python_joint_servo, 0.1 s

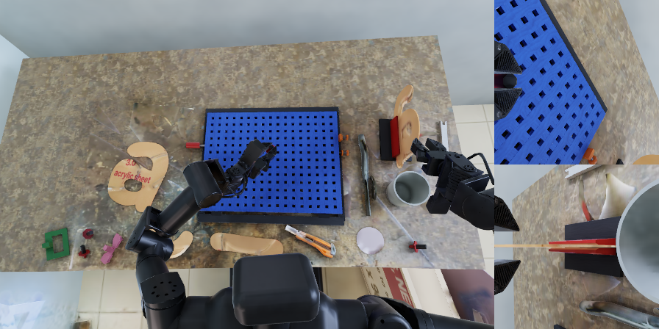R joints 77 -81 -87 -115 69 -46 29, 474 -474 215, 71 -5 -70, 7 100 0, 30. L joints -36 33 -38 -122 60 65 23, 507 -2 112, 63 -49 -61, -66 -74 -8, 15. Camera 145 -14 1127, 28 9 -95, 1 -100 -9
right.servo_j([1.341, -1.413, -1.516, -2.006, 1.210, -0.809, 0.514])
right.gripper.move(0.030)
left.servo_j([-0.624, 0.569, -0.666, -2.122, 1.053, 1.132, 0.410])
left.gripper.move(0.015)

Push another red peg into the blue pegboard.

right.gripper.move(0.029)
left.servo_j([-0.672, 0.428, -0.771, -1.996, 0.970, 1.072, 0.374])
left.gripper.move(0.000)
